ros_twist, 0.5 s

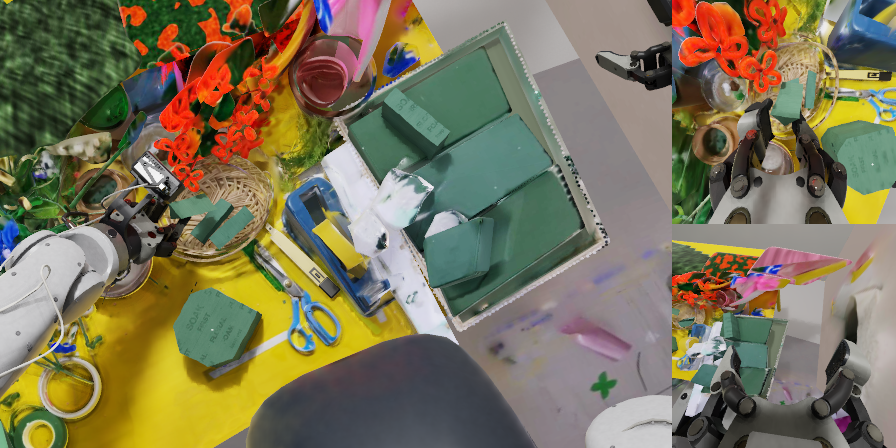R 447 -473 383, 81 21 -55, 27 -96 3, 121. L 491 139 111, 30 -56 -77, -89 -46 -1, 24. Camera 180 4 1281, 18 -7 -98, -35 -94 0

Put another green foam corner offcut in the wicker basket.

right_twist: {linear: {x: 0.000, y: 0.000, z: 0.000}, angular: {x: 0.00, y: 0.00, z: 0.00}}
right_gripper: {position: 0.121}
left_twist: {linear: {x: 0.024, y: -0.033, z: -0.075}, angular: {x: -0.02, y: 0.00, z: 0.06}}
left_gripper: {position: 0.000}
